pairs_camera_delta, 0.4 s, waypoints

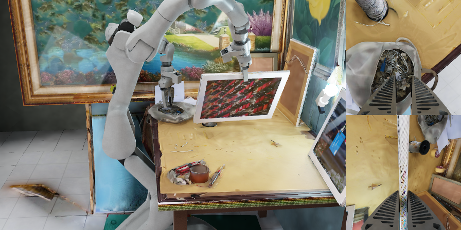R 357 -188 1894, 23 62 75, -14 -74 65, 20. L -26 -63 2273, 3 93 38, -64 31 -71, 39. Base. Camera 823, 0 -94 -34

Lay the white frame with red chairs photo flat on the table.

R: position x=-7 y=+7 z=+26 rotation rx=+2.0 ry=+2.1 rz=+1.6 grip=-20 | L: position x=+0 y=+0 z=+0 grip=+1 | base forward=+0 left=+0 turn_left=+0.0
